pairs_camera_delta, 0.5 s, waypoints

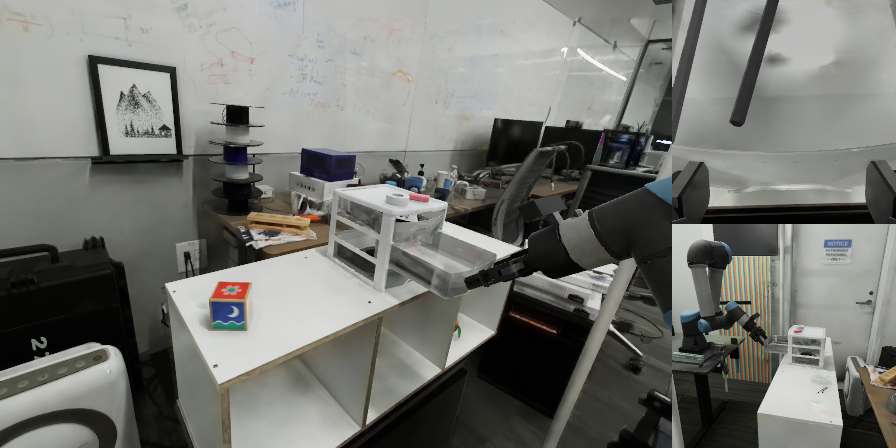R 264 95 582, -49 42 76, 80 -14 59, 69. Camera 654, 8 -94 -34

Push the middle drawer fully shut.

position x=-19 y=-9 z=+22 rotation rx=-0.6 ry=+0.2 rz=+0.0 grip=+1
